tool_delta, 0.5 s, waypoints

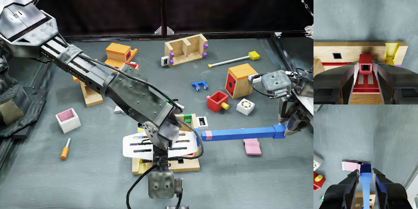R 288 495 425, -25 97 -2, 7 -1 -100, 21. L -8 543 381, -1 97 26, -100 0 -5, 20. Camera 586, -2 70 72, 100 3 0

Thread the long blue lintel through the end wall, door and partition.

R496500502500501501479 L500500500500500500480
